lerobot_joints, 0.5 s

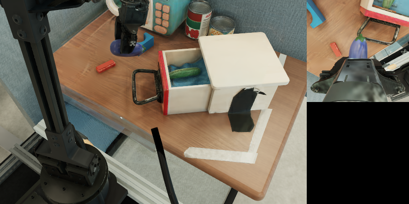R joints 18 9 15 8 77 48, 259 109 116, -24 6 -97, -57 -82 9, 32. Camera -75 -203 504, 50 35 -79, 58 -82 0
{"j1.pos": 18.4, "j2.pos": 8.6, "j3.pos": 15.3, "j4.pos": 8.2, "j5.pos": 76.9, "j6.pos": 48.3, "grip.pos": 66}

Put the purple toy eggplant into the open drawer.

{"j1.pos": -9.3, "j2.pos": 11.5, "j3.pos": 11.7, "j4.pos": 13.0, "j5.pos": 82.9, "j6.pos": 31.7, "grip.pos": 0}
